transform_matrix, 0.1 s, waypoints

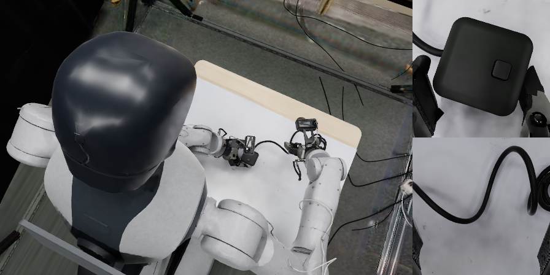R 413 -365 136, 47 31 -82, 50 -86 -4, 103. L 301 -212 38, 25 -72 -64, -95 -32 -1, 69. Camera -7 -178 1291, 24 11 -96, 44 -90 0
right matrix: 0.724 0.501 0.474 0.413 0.393 -0.865 0.312 -0.365 0.566 -0.040 -0.823 0.136; gripper: 0.103
left matrix: 0.200 -0.948 0.247 0.301 -0.611 -0.318 -0.725 -0.212 0.766 -0.007 -0.643 0.038; gripper: 0.069

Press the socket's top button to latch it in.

right matrix: 0.771 0.414 0.484 0.360 0.306 -0.907 0.289 -0.325 0.558 -0.075 -0.826 0.126; gripper: 0.121
left matrix: 0.199 -0.947 0.251 0.300 -0.608 -0.320 -0.727 -0.212 0.769 -0.007 -0.640 0.039; gripper: 0.050
